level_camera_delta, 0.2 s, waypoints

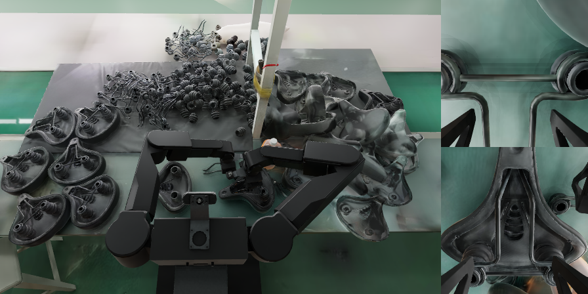R 137 1025 451, 0 100 -2, -25 2 97, 77. L 48 1148 573, 6 100 0, 15 -1 -99, 73. Camera 1166, 1 86 51, 100 -1 0

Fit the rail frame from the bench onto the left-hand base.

R503486501502501501501 L496500501499499500501
